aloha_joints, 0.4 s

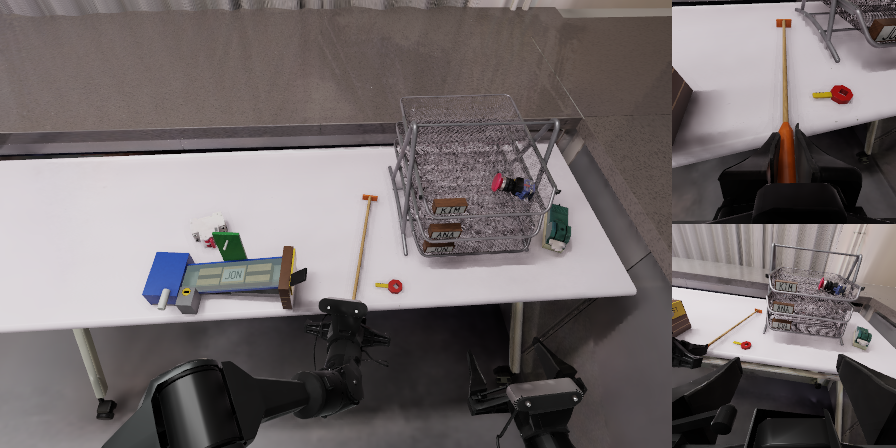R joints 5 -1 2 -4 14 -2, 185 -282 159, 97 7 -22, 10 -99 13, 100. L joints -68 124 -63 -81 -41 39, 315 -57 24, 79 -19 -58, -21 -98 2, 16. Camera 7 -2 773, 57 -4 -82, -4 -100 1
[-1.183, 2.169, -1.094, -1.419, -0.715, 0.676, 0.16, 0.090, -0.019, 0.040, -0.074, 0.244, -0.040, 1.00]

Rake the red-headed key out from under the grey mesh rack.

[-1.159, 2.274, -1.300, -1.566, -0.762, 0.835, 0.00, 0.090, -0.019, 0.040, -0.074, 0.244, -0.040, 1.00]
